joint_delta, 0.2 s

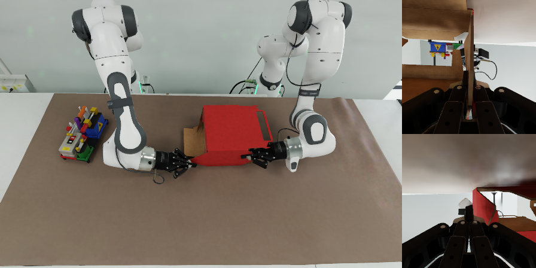R joints 13 33 0 -107 85 113 44, 583 -37 44, -5 94 -34, -100 -4 3, 0. L joints -1 24 -4 -120 -84 102 -39, 560 165 78, 5 -98 -20, 100 6 -5, 4. Camera 1059 -56 891, -60 5 -80, 3 100 4

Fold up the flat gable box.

R495472512438536502446499 L498492499485488513516496
